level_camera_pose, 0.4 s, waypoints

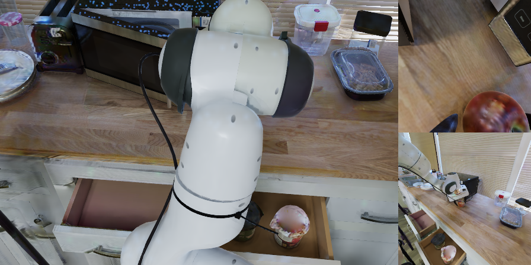R 81 794 936, 2 96 30, 59 -25 77, 83. Camera 833, 0 72 69, 100 0 0
R520698484502596530559475577083

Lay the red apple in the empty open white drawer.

R520699484502596530560475576062
